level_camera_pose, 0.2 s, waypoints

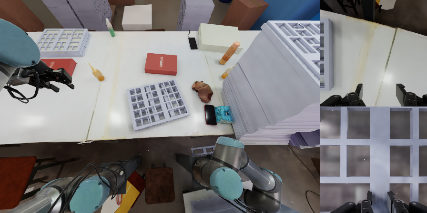R 640 1343 -197, -1 100 0, -99 -1 -11, 28. L -437 390 249, 0 100 -1, -96 -1 -29, 60. Camera 1436, 3 92 38, 100 -3 0
R660836201499600500401499489028 L391597312500600499404499471060

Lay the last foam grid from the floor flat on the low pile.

R661817203500600500401500485000
